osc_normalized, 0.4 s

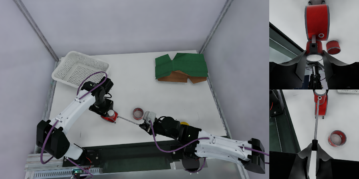R 130 -42 155, 40 83 -39, 90 -44 1, 14. L 222 140 138, 1 3 -100, 90 -44 -1, 41. Camera -85 13 959, 48 -3 -88, -6 -100 0

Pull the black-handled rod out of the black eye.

[0.000, 0.038, -0.133, -0.011, -0.002, 0.177, 1.00, 0.004, 0.003, -0.001, -0.002, -0.004, -0.002, 1.00]
